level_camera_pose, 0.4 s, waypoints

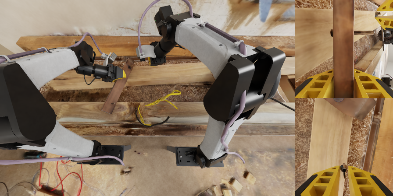R 14 409 385, -41 88 23, -19 -33 92, 11. L -129 429 306, 78 60 17, 62 -75 -20, 21. Camera 553, -1 92 40, 100 1 0
R504602346459588523481467592011 L468607326578560517562425480021

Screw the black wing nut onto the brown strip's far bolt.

R488592336425564516447428545000 L468607326578560517562425480000
